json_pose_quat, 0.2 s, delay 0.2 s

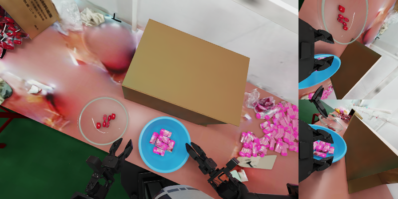R 234 -147 164, 74 37 -56, -6 -80 -60, 55. L 281 213 165, 71 -45 -54, -12 -83 54, 54. Camera 350 185 910, 20 -15 -97, -6 -99 14
{"right": {"position": [0.234, -0.147, 0.164], "rotation": [0.279, -0.871, 0.153, -0.375], "gripper": 0.055}, "left": {"position": [0.281, 0.213, 0.165], "rotation": [0.284, 0.875, 0.058, 0.388], "gripper": 0.054}}

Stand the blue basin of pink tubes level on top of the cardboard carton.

{"right": {"position": [0.219, -0.165, 0.159], "rotation": [0.265, -0.875, 0.167, -0.369]}, "left": {"position": [0.275, 0.195, 0.160], "rotation": [0.293, 0.879, 0.048, 0.374], "gripper": 0.055}}
